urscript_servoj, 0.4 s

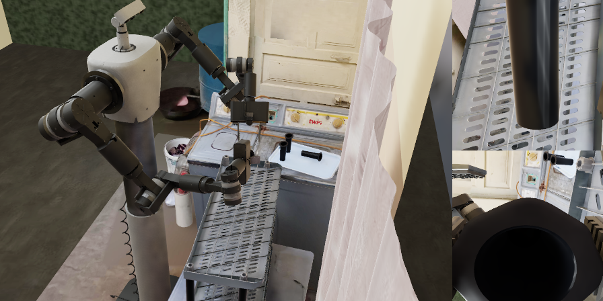R joints -58 100 110 -85 58 119 8, 546 -98 718, -7 94 -34, 13 -33 -93, 51. L joints -140 -98 145 -100 -43 93 -5, 523 -26 741, 18 -55 -82, -95 -31 0, 71. Camera 963 -1469 1715, -29 77 -56, 94 35 0
servoj([-1.0113, 1.7483, 1.9228, -1.4764, 1.0169, 2.0682, 0.1412]) # right
rq_move(93) # right
servoj([-2.4475, -1.7179, 2.5333, -1.7395, -0.7458, 1.6249, -0.0952]) # left
rq_move(29) # left

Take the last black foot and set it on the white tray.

servoj([-1.0130, 1.7130, 1.8759, -1.4763, 1.0628, 2.0376, 0.1746]) # right
rq_move(221) # right
servoj([-2.4204, -1.7215, 2.5724, -1.7326, -0.7056, 1.5889, -0.1511]) # left
rq_move(39) # left
